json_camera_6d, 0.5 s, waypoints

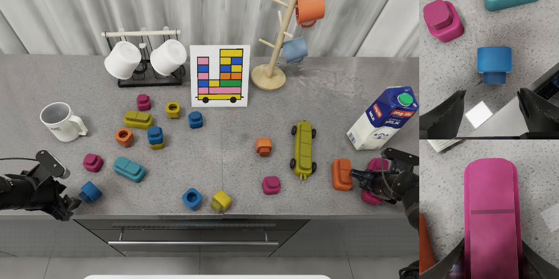R 453 122 731, 23 11 97, 89 39 -25, 42. L -346 140 648, 22 20 95, 80 53 -29, 48. Camera 697, 1 -55 -84
{"right": {"position": [0.453, 0.122, 0.731], "rotation": [0.404, -0.914, 0.012, 0.886, 0.389, -0.252], "gripper": 0.042}, "left": {"position": [-0.346, 0.140, 0.648], "rotation": [0.567, -0.822, 0.049, 0.795, 0.531, -0.293], "gripper": 0.048}}

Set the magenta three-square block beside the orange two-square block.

{"right": {"position": [0.453, 0.129, 0.741], "rotation": [0.417, -0.909, 0.015, 0.883, 0.401, -0.245], "gripper": 0.000}, "left": {"position": [-0.346, 0.141, 0.648], "rotation": [0.566, -0.823, 0.046, 0.793, 0.529, -0.301], "gripper": 0.047}}
